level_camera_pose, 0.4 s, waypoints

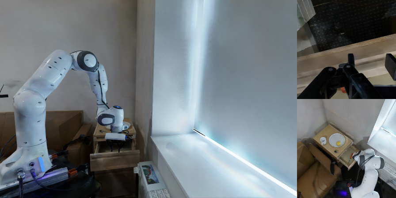R -238 532 1036, -7 99 10, -100 -7 0, 50. Camera 553, 0 13 99, 100 -2 0
R441633509493599510400493500050

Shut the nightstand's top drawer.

R441648510490599513402493480050
